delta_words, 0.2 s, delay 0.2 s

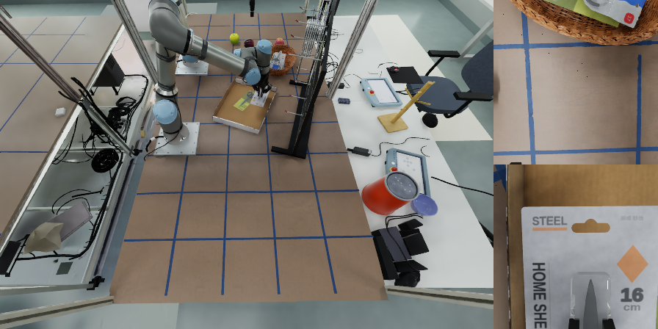R 77 885 1002, -3 100 1, -95 -3 32, 16. L 26 643 1484, 0 100 0, 1 0 -100, 87. Camera 997, -1 87 48, 100 1 0

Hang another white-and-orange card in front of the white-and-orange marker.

R right 1 up 6 tipaway 0 close 16 L right 0
